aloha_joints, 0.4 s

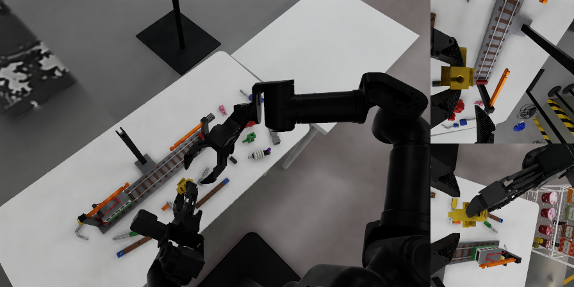R joints 92 -115 -75 -104 -50 4 50, 450 -104 270, 1 79 -62, 99 8 12, 55. L joints -17 25 -42 -127 101 18 68, 442 -57 252, 63 -48 -61, -1 -79 61, 28. Camera 242 6 1053, 28 -27 -92, -69 -72 0
[-0.290, 0.428, -0.727, -2.218, 1.768, 0.315, 1.194, 0.33, 1.602, -2.014, -1.314, -1.807, -0.875, 0.065, 0.875, 0.66]

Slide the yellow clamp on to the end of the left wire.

[-0.373, 0.412, -0.736, -2.139, 1.810, 0.365, 1.252, 0.00, 1.596, -1.943, -1.310, -1.877, -0.895, 0.103, 0.818, 0.66]
